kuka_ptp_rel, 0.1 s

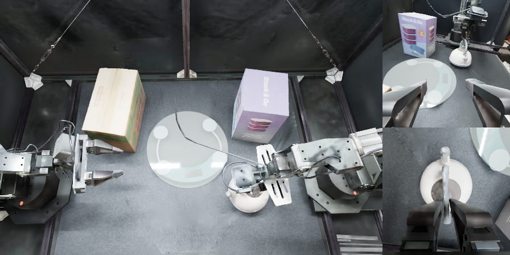R joints 6 -17 40 0 56 -3, -28 -191 137, -3 18 -98, 99 17 0, 7. L joints 7 -45 80 9 -19 -18, 32 186 192, 8 -96 -28, -98 -12 14, 53. Camera -171 8 851, 41 -2 -91, -3 -100 1

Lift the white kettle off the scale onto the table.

R: PTP_REL {A1 0.02, A2 0.21, A3 0.20, A4 -0.03, A5 -0.40, A6 0.13}
R: GRIP(0.0)
